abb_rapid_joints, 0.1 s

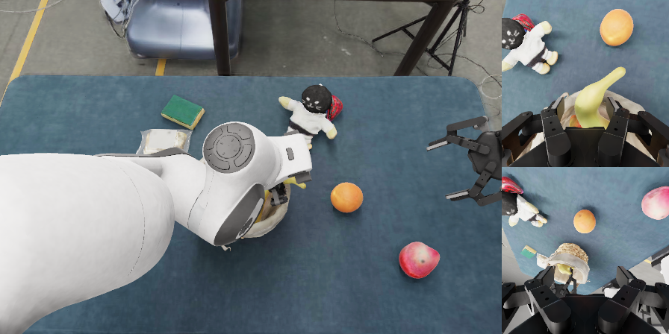R joints 7 -11 -40 -137 27 104 -22, 379 -358 270, -1 64 -77, -91 -32 -26, 85. L joints -10 4 -28 -150 -6 175 1, 414 -70 152, 27 -26 -93, -95 -24 -21, 58. Camera 120 -20 859, 41 1 -91, 2 -100 -1
T_ROB_R: MoveAbsJ [6.7,-11.0,-39.5,-136.7,26.6,103.7,-22.5], vmax, fine, tool0;
T_ROB_R: g_MoveTo 84.8;
T_ROB_L: MoveAbsJ [-9.9,4.1,-28.2,-149.7,-6.5,175.1,1.3], vmax, fine, tool0;
T_ROB_L: g_MoveTo 58.0;

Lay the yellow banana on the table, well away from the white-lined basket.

T_ROB_R: MoveAbsJ [7.3,-9.1,-39.6,-134.7,27.2,102.0,-20.5], vmax, fine, tool0;
T_ROB_R: g_MoveTo 85.0;
T_ROB_L: MoveAbsJ [-10.8,4.4,-26.8,-150.9,-4.1,178.0,-1.1], vmax, fine, tool0;
